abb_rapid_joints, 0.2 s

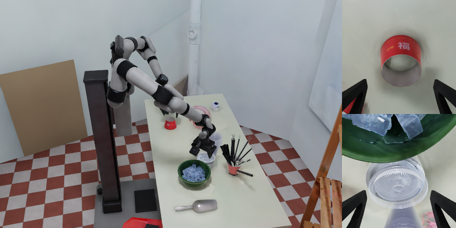R joints -73 40 -100 -72 -113 -38 19, 416 -266 90, 7 5 -100, -70 72 -1, 78. L joints -60 57 -94 -127 -20 40 -54, 282 129 91, 0 1 -100, -90 44 1, 83. Camera 63 -1591 1285, 11 82 -56, 99 -13 0
T_ROB_R: MoveAbsJ [-73.5,40.2,-100.3,-72.0,-113.4,-38.0,19.1], vmax, fine, tool0;
T_ROB_R: g_MoveTo 78.4;
T_ROB_L: MoveAbsJ [-59.5,57.4,-94.0,-127.3,-19.9,40.0,-53.8], vmax, fine, tool0;
T_ROB_L: g_MoveTo 82.9;

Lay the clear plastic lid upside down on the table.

T_ROB_R: g_MoveTo 78.2;
T_ROB_L: g_MoveTo 84.0;
